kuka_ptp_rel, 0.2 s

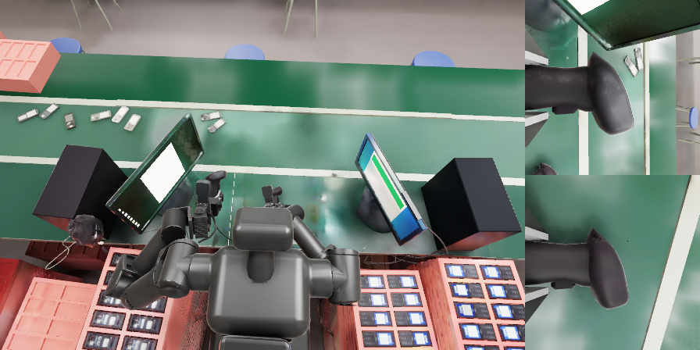R joints -11 -9 39 -93 -50 55 -58, 415 -46 33, 54 -10 -83, 16 -96 22, 45. L joints 18 43 5 -156 95 52 74, 342 210 321, 79 -2 -62, -1 -100 1, 45. Camera -138 -12 1441, 46 2 -89, 5 -100 0

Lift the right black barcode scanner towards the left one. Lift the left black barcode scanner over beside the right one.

R: PTP_REL {A1 -1.08, A2 -1.22, A3 2.11, A4 1.00, A5 -1.79, A6 -2.13, A7 -0.62}
R: GRIP(58.0)
L: GRIP(20.0)
